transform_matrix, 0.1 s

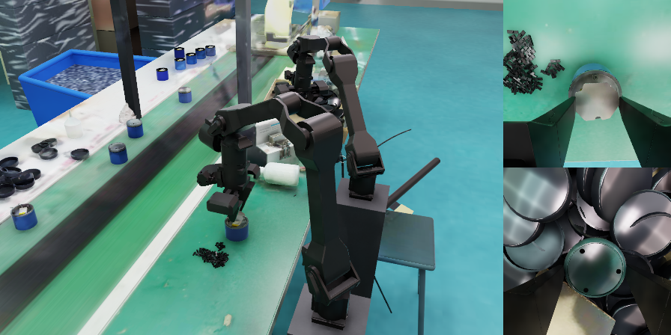R 283 -625 65, 9 -14 -99, -82 -58 0, 57. L 265 56 67, 0 -1 -100, -2 -100 1, 39. Camera -70 880 705, 29 -81 -50, -94 -33 -1
right matrix: 0.569 -0.817 0.094 0.283 -0.805 -0.577 -0.140 -0.625 0.169 0.004 -0.986 0.065; gripper: 0.057
left matrix: 1.000 -0.018 0.004 0.265 -0.018 -1.000 -0.006 0.056 0.004 0.006 -1.000 0.067; gripper: 0.039

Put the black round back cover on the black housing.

right matrix: 0.570 -0.816 0.095 0.283 -0.804 -0.578 -0.139 -0.625 0.168 0.003 -0.986 0.065; gripper: 0.052
left matrix: 1.000 -0.018 -0.005 0.266 -0.018 -1.000 -0.008 0.056 -0.005 0.008 -1.000 0.059; gripper: 0.034
